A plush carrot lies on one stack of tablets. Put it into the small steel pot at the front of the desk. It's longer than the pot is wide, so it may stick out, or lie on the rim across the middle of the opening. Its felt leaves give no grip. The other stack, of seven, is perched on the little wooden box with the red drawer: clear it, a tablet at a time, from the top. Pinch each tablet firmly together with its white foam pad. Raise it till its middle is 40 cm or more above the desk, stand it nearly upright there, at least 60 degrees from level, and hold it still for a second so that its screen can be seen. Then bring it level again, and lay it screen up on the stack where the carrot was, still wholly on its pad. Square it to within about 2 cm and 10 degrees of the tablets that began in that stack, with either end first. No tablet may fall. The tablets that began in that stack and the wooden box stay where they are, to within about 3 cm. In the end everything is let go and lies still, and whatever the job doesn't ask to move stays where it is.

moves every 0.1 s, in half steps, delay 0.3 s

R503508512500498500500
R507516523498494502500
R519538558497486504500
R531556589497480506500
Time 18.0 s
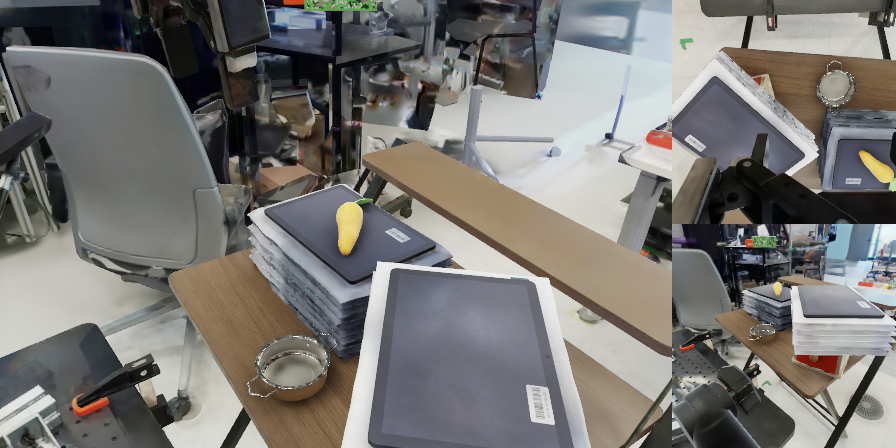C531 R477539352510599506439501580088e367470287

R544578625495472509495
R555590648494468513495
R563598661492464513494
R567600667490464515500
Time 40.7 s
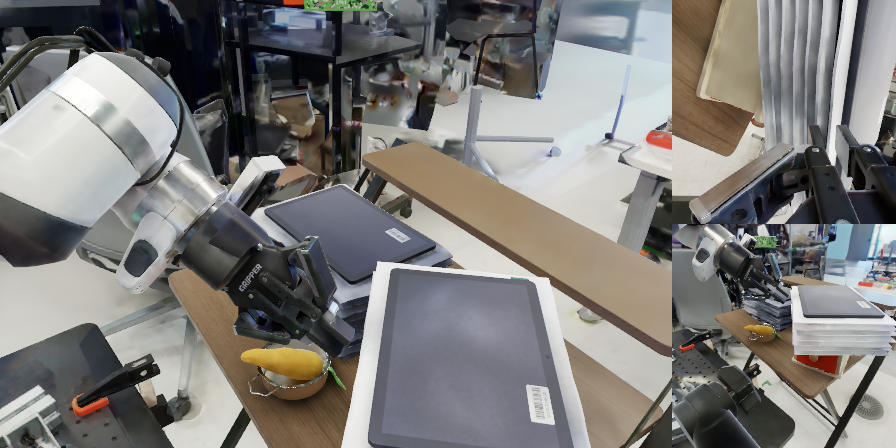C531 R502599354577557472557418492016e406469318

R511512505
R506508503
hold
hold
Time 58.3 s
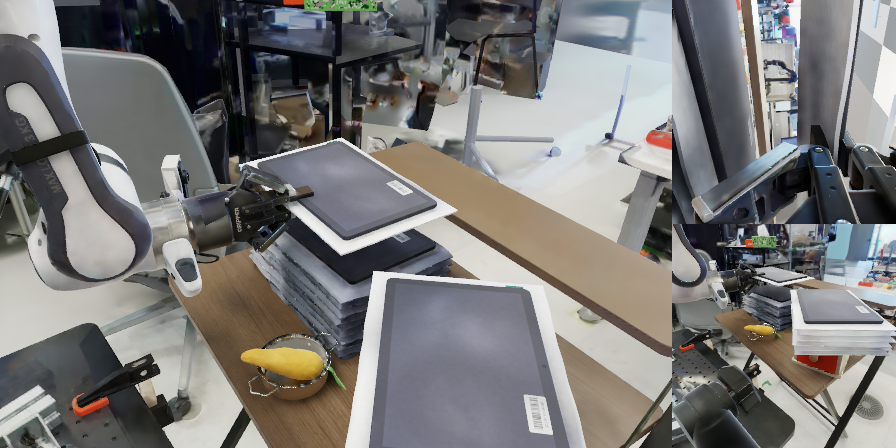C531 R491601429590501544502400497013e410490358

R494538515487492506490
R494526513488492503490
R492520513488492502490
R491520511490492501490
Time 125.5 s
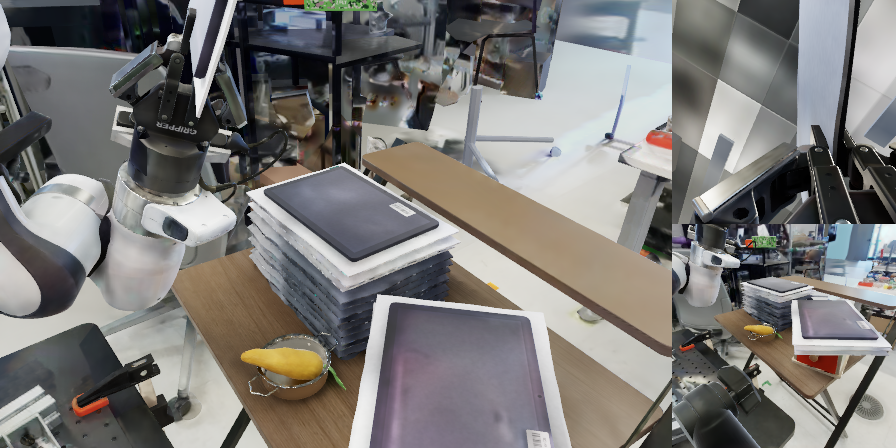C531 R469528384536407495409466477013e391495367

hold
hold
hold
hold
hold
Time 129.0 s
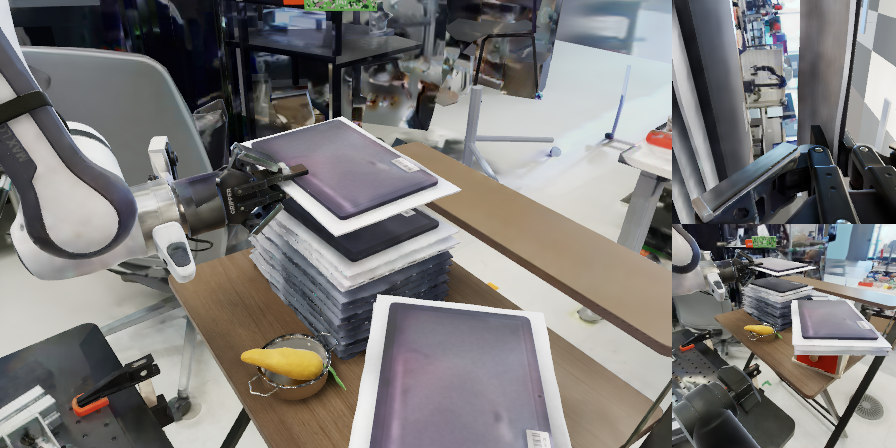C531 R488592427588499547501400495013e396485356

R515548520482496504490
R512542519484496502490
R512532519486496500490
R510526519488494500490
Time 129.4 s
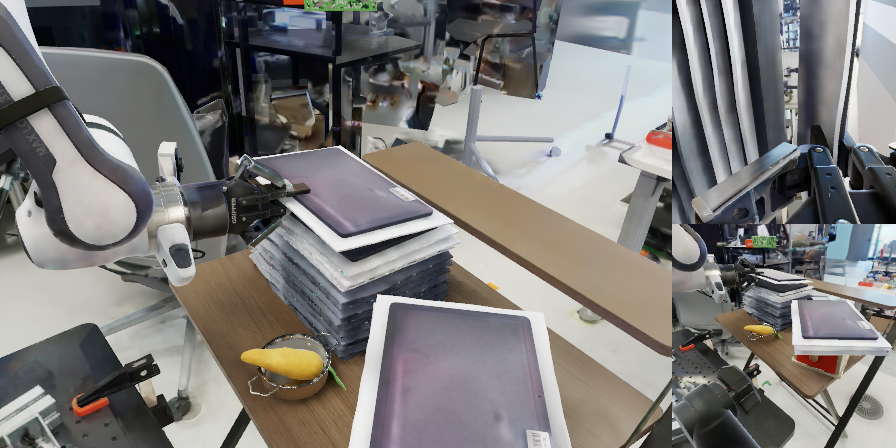C531 R489598429588509547509400502013e398486356

R510524517490496499490
R510524515490496499490
R510522515488496502514
R510518515484496504514
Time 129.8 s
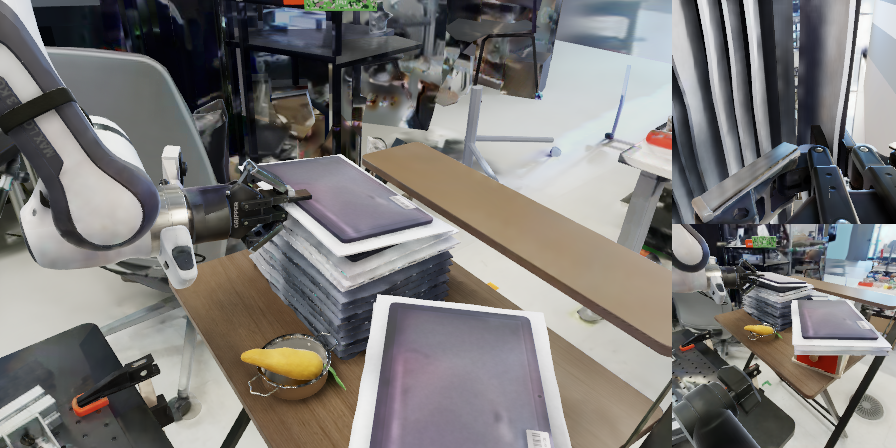C531 R489600429587511547510401503013e398486357

R510514515476494515519
R510510513469494526511
R505506505466494531500
R500502498466494533500
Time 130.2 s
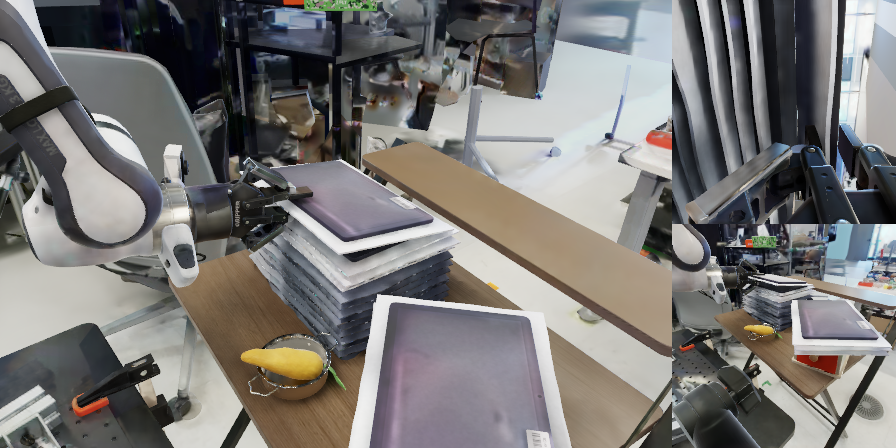C531 R490601430587514547513401505028e399485355

R486508486469494528500
R475518477473496524500
R464528472474496519500
R458536467476498519500
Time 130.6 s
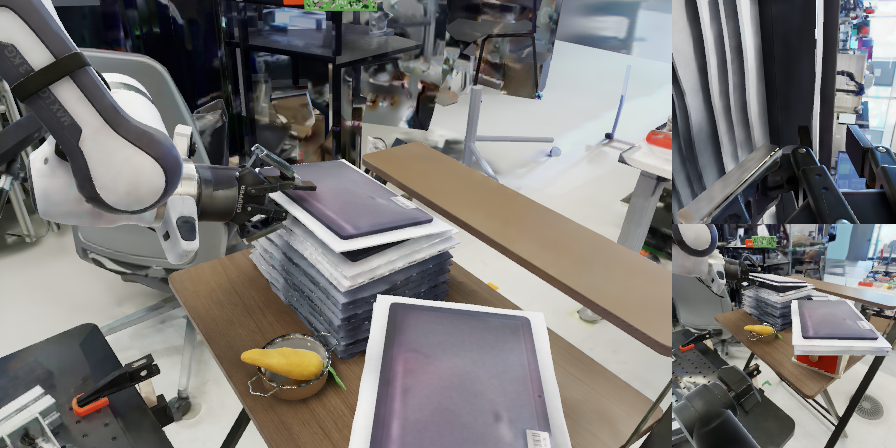C531 R490599431583532546528405517032e401481350

R452534458478498515500
R448530452481498512500
R457524461485498508500
R468518472487496506500
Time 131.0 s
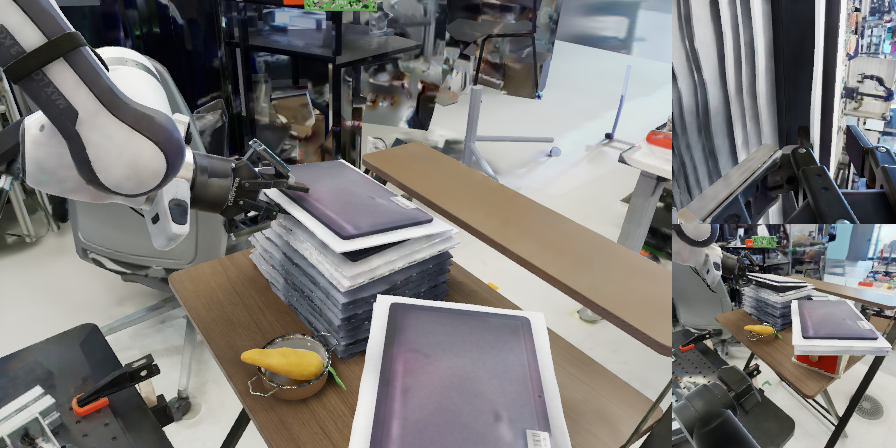C531 R486601428579542544536409523032e401478345

R478516483488496503500
R487514490488498502500
R489516491490498501500
R489518493490498501500
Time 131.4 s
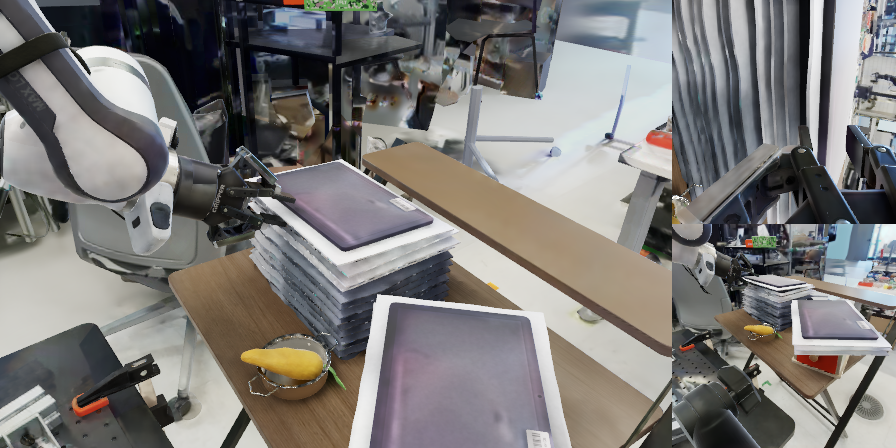C531 R482602424578545543538411525032e401476342

R491518493490498503500
R493518493492498503500
R497514494
R499510496
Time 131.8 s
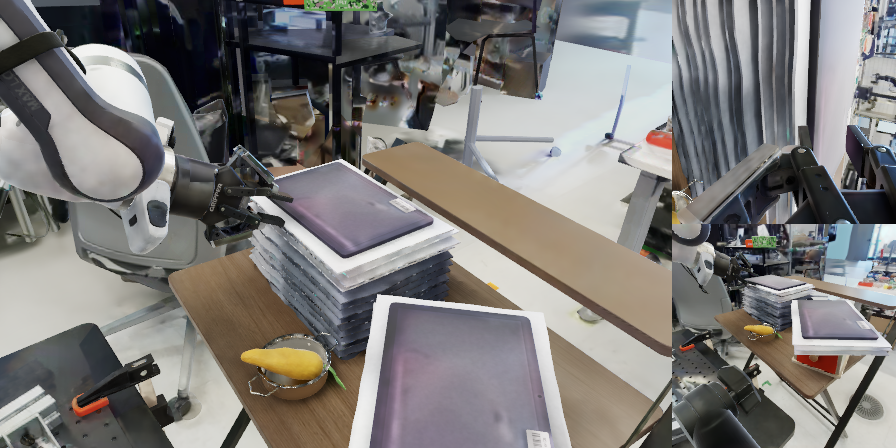C531 R481602424578547542538412528032e401476341

R502506498
R504504499
R504504501
R504504501
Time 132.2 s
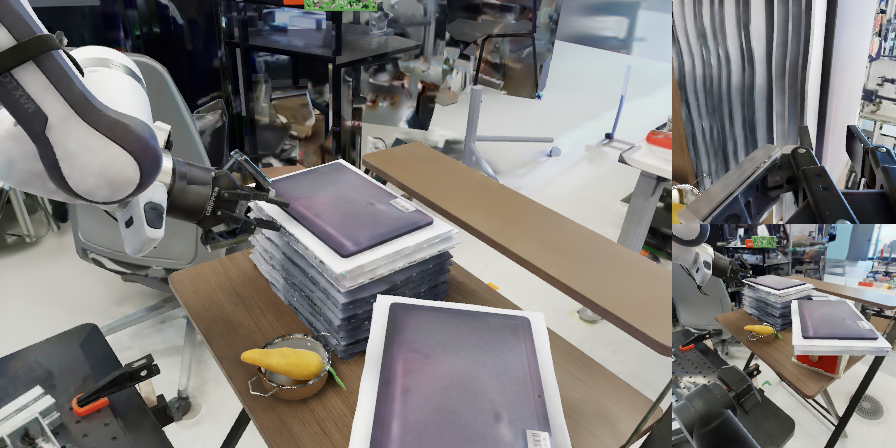C531 R480603423577548542538413530032e401476341

R504504501
R502502502
R502502504
R502500504
R502500504
R502500504
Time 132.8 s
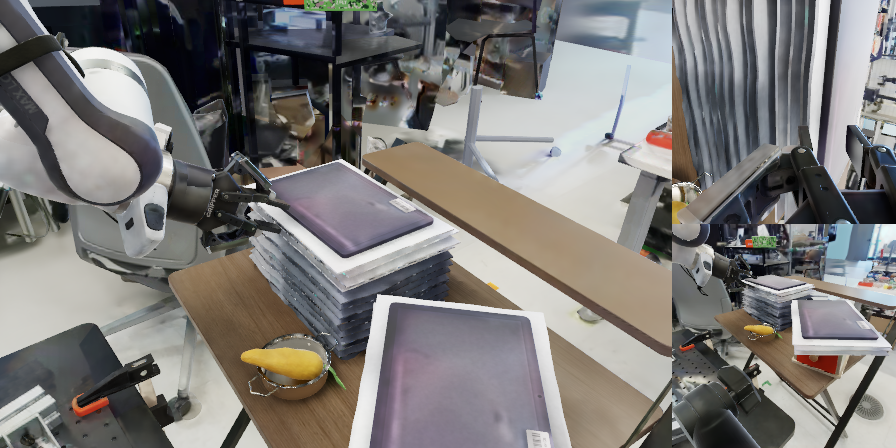C531 R480604423577548541538413530032e401476342

R501500506
R501500504
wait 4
R494498497
R489496491
R492492467498508502494
R493490442499514504494
R513490400497528504490
R531488365497538504495
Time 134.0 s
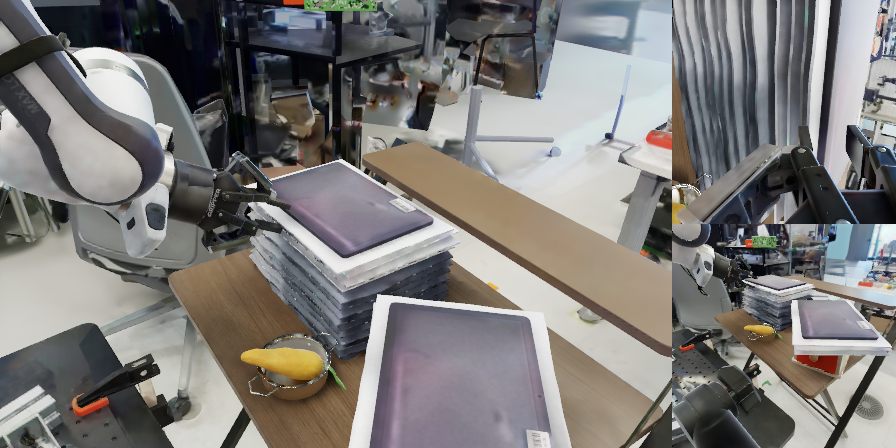C531 R481604423577548541539413530030e401476341

R551490332497550504491
R563492313496558502500
R561502301494562503493
R555508296494566503500
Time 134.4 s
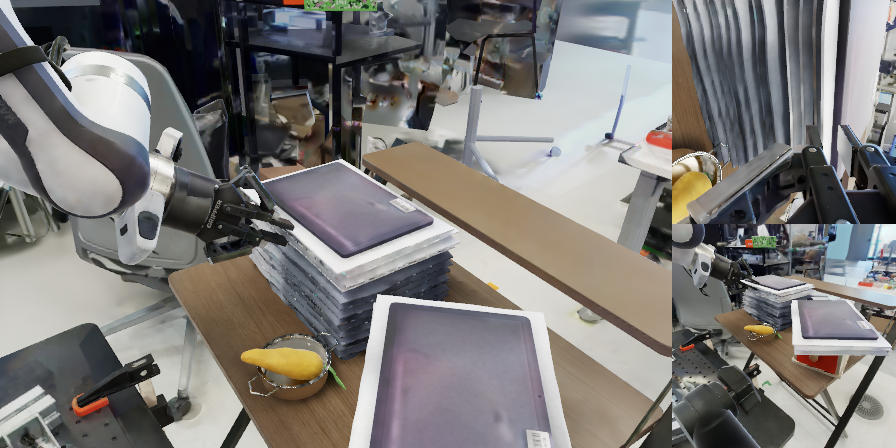C531 R485605409581552527547415523020e402475339

R543516299495566505500
R534522304497564504500
R527520331497554504500
R524518356496546502500
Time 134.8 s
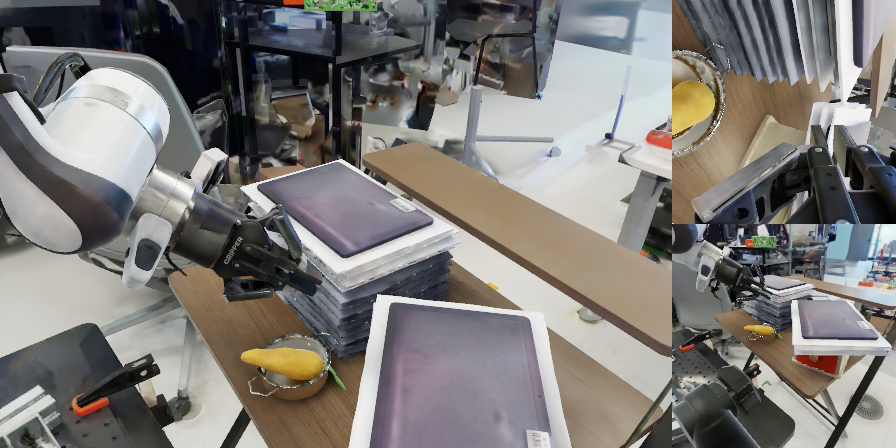C531 R496608381583555498555417506013e405474334

R526512400496532501500
R526508432494520499500
R521504459494510499500
R519502475496506499500
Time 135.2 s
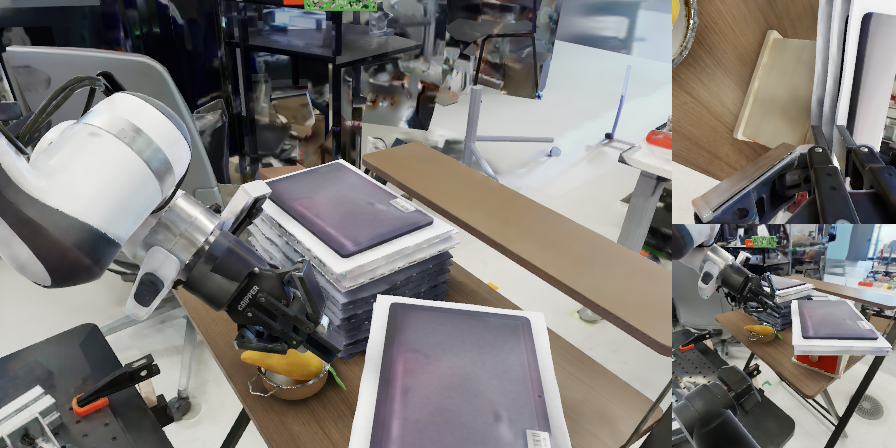C531 R501612361579558479558419492013e408474333

R514500484
R508500487
R505500489
R501500490
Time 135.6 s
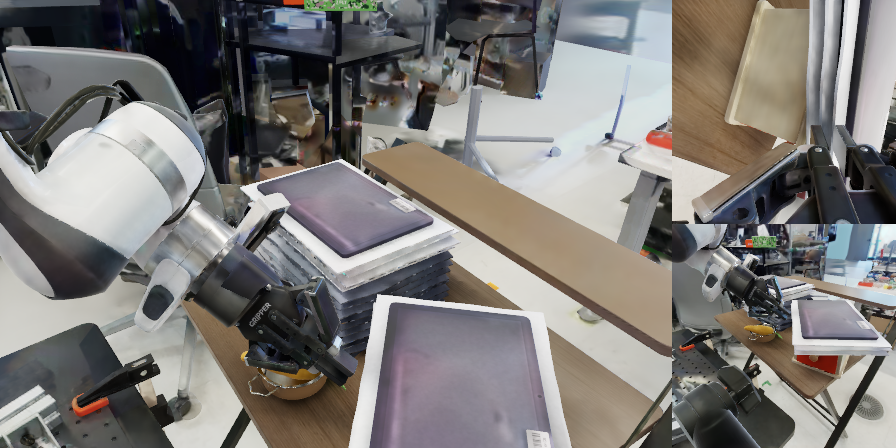C531 R503612357578557475557418490013e409475334

R501500490
R501500490
R499500492
R499500496
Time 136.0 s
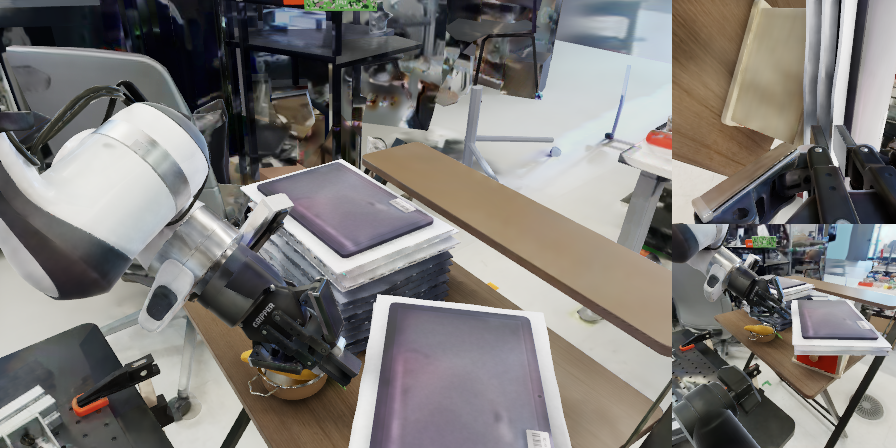C531 R504612356578557475557418490013e410475334

hold
hold
hold
hold
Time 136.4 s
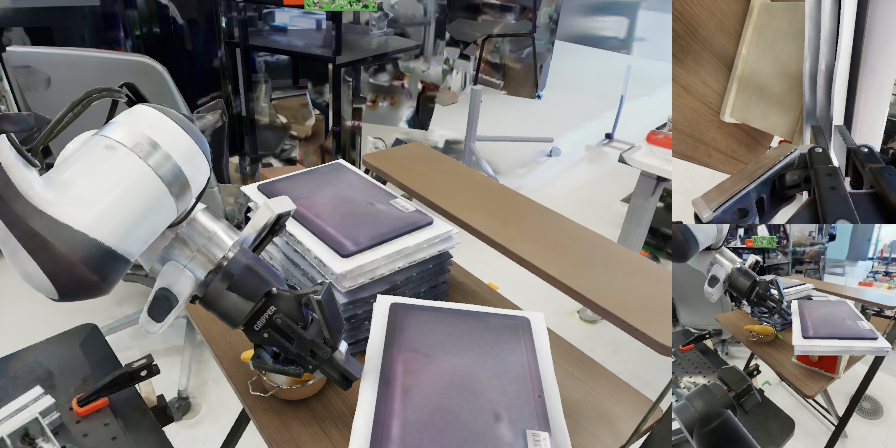C531 R504613355578557474557418490013e410475334

hold
hold
hold
R506498497
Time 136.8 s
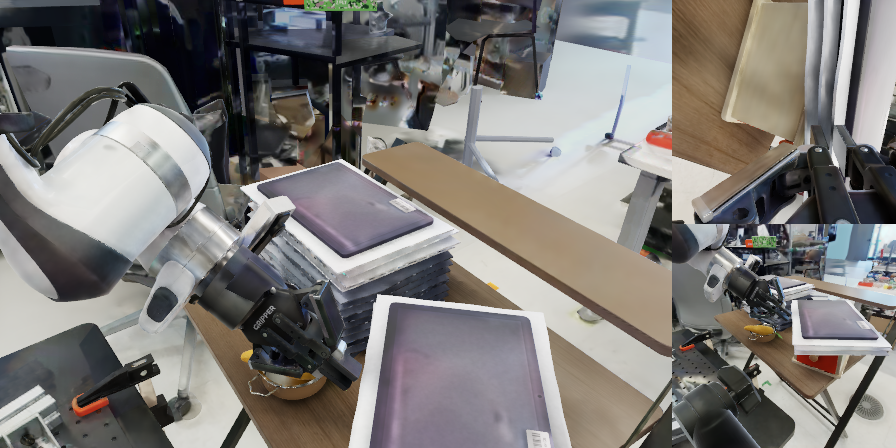C531 R504613356578557474557419491013e410475334

R512498497
R516498496
R518498498
R518500502
R519500504
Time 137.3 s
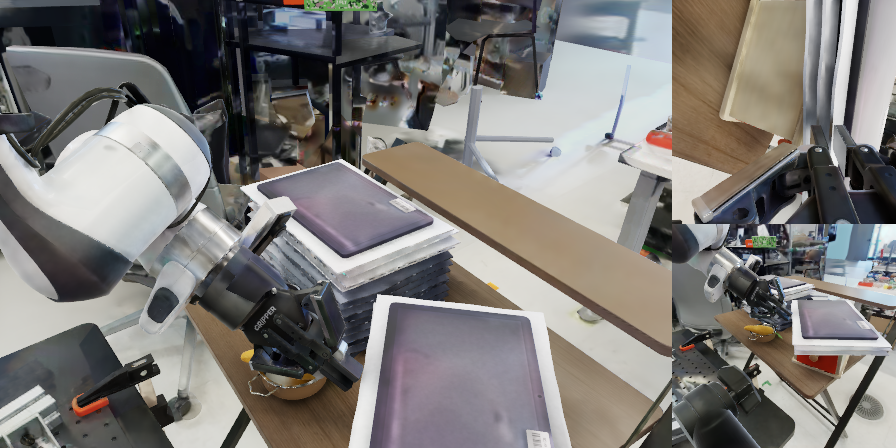C531 R505612355578557473557418491013e410475334

R517502504
R517504504
R515506504
R513508504
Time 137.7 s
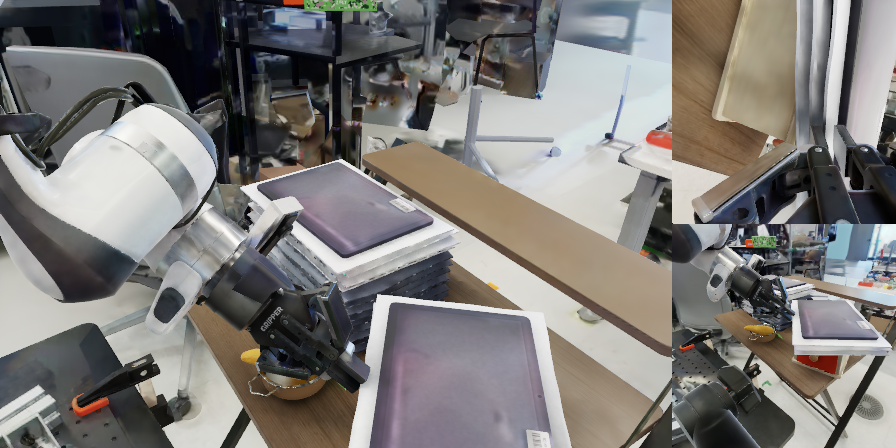C531 R506612354578557472556418490013e411475334

R513508506
R511508507
R511508509
R511506509
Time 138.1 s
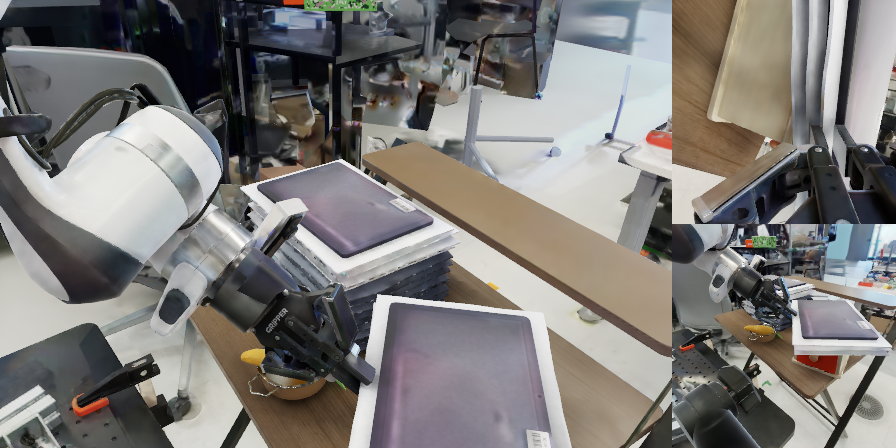C531 R507612354578556472556418491013e411475335

R511506509
R513506508
R513506508
R513506508
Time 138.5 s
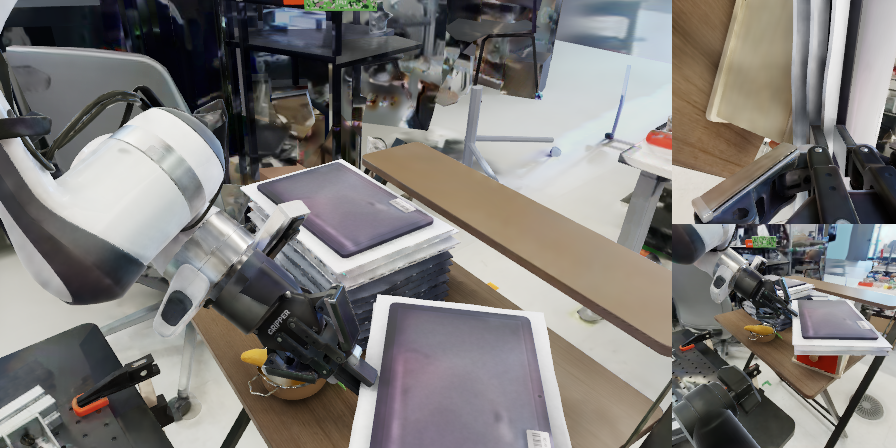C531 R508613353578556471556418491013e411476335

R511506509
R511506509
R511504509
R509504507
R504506503
R502504504
R500504502
